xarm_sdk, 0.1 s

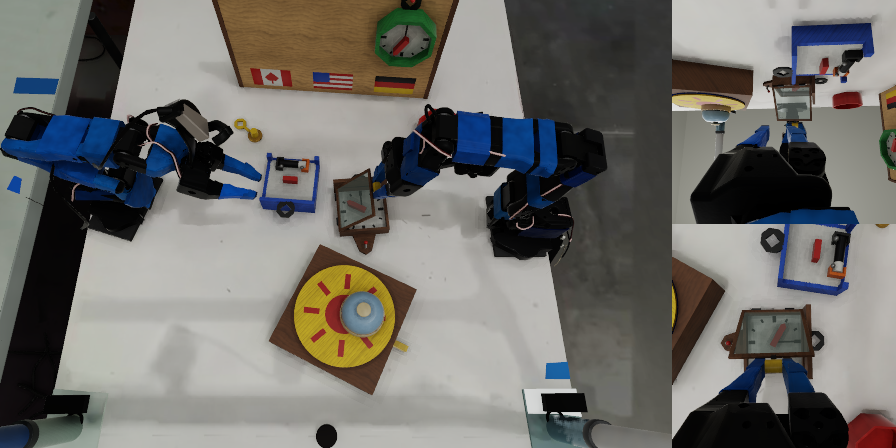R 19 -89 103, 2 36 -93, 99 12 7, 14. L -4 91 122, -5 -87 -48, 100 -6 0, 19. Camera -258 -45 623, 37 2 -93, 7 -100 0
right.set_servo_cartesian([18.7, -88.5, 102.9, 175.8, -20.8, 98.4])
right.set_gripper_position(103)
left.set_servo_cartesian([-4.4, 91.2, 122.1, 179.4, 61.1, 86.1])
left.set_gripper_position(140)

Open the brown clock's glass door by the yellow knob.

right.set_servo_cartesian([13.4, -67.9, 117.4, 175.2, -25.4, 98.7])
right.set_gripper_position(89)
left.set_servo_cartesian([-4.4, 91.1, 122.3, 179.3, 61.2, 86.0])
left.set_gripper_position(138)
